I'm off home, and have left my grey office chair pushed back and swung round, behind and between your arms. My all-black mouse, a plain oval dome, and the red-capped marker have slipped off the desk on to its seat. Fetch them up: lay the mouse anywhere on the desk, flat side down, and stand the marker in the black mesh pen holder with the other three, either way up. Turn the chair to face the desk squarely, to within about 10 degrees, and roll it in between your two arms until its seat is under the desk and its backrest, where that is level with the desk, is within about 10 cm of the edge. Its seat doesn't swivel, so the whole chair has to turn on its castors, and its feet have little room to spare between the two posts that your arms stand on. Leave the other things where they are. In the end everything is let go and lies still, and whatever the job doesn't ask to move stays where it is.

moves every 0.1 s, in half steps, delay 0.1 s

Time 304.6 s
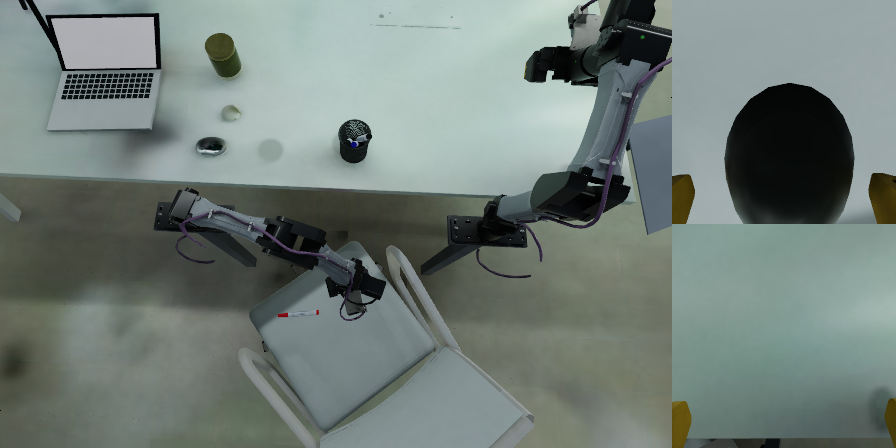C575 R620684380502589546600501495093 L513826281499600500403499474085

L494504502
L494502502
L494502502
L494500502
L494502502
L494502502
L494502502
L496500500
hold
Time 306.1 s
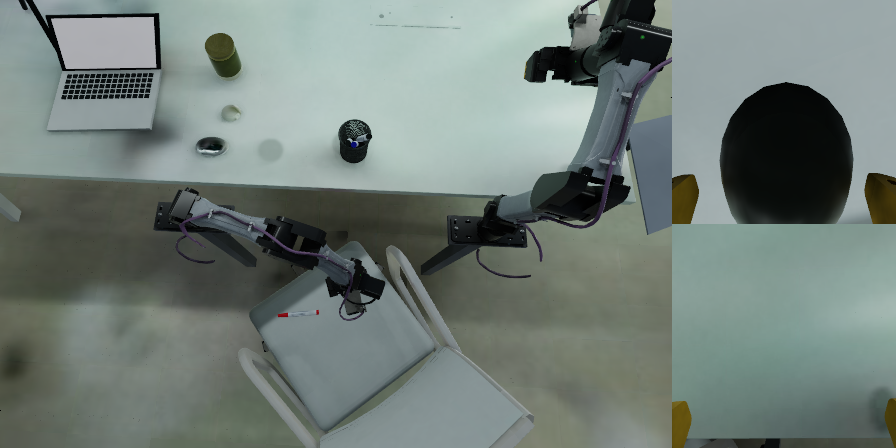C575 R620684380502589546600501495093 L512826281499600500403499474079

L500500500500500500490
L500500500500500500490
L500498500500500500490
L500500500500500500490
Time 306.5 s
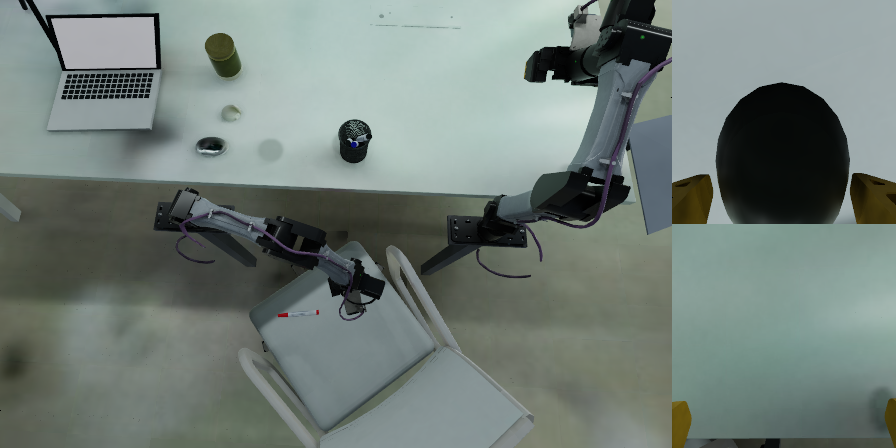C575 R620684380502589546600501495093 L512826281499600500403499474065

L500500500500500500490
L500500500500500500495
L500498500500500500495
L500500500500500500495
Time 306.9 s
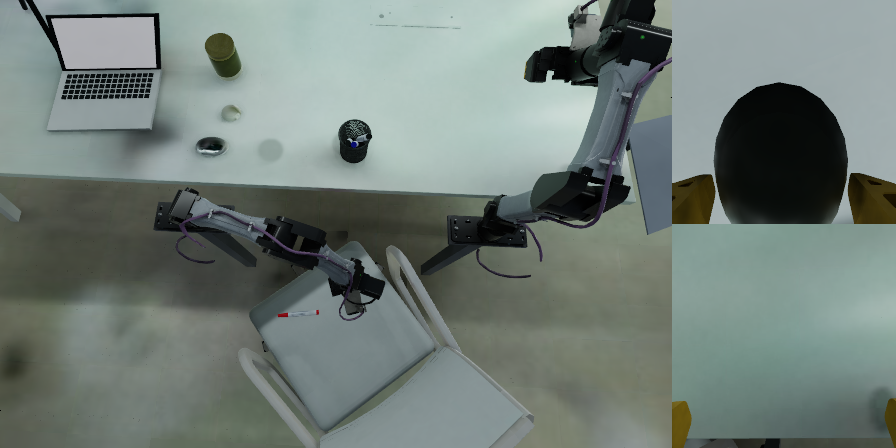C575 R620684380502589546600501495093 L512826281499600500403499474064

L500500500500500500505
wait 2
L498464502500498500500
L496428504500496500500
L491384515500484500500
L507344515498472496500
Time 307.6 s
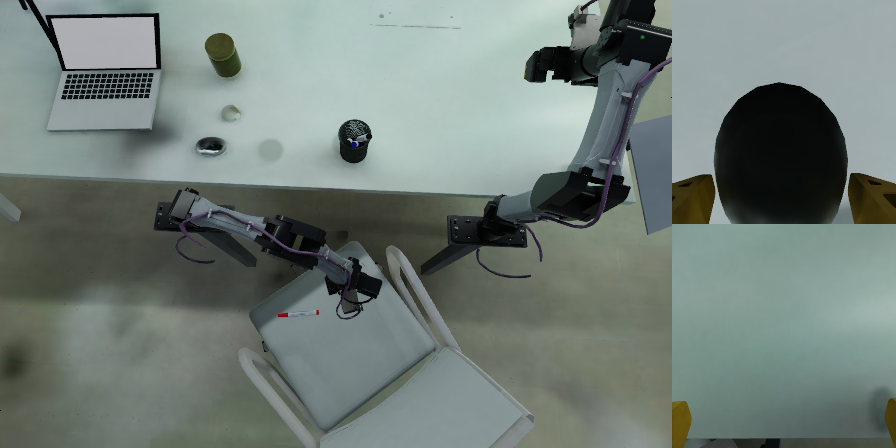C575 R620684380502589546600501495093 L507825283495600501404496474064

L532356503497474490500
L533352513497466488500
L509358533497456492500
L473356559500446500500
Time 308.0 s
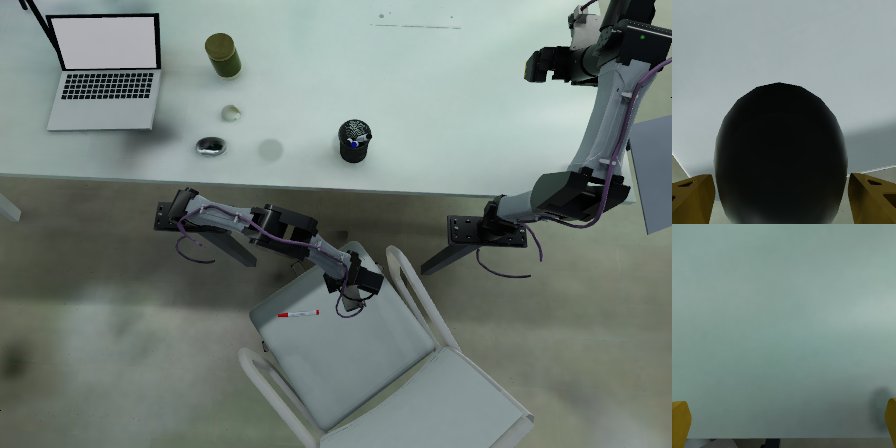C575 R620684380502589546600501495093 L508807284498600500407498464064

L470348567500442498500
L472350569499440494500
L466358569499438494500
L458374572500438496500
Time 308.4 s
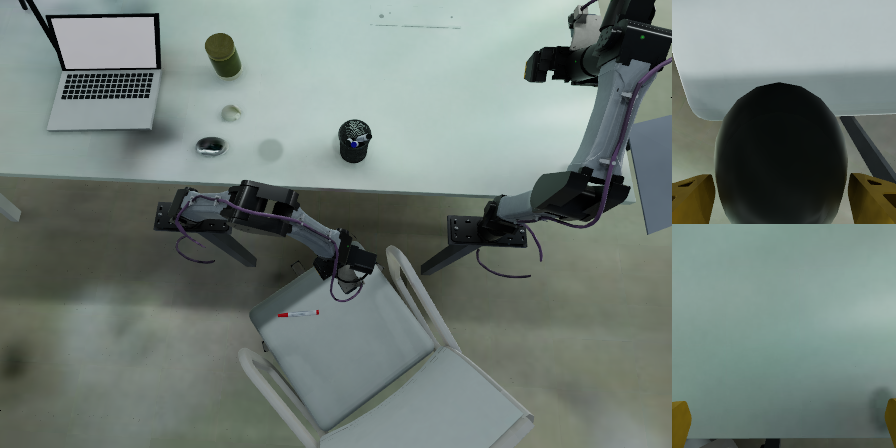C575 R620684380502589546600501495093 L501789294497600500419498442064

L450386572500438498500
L444396573500438498500
L440402573500438498500
L440408569500438498500
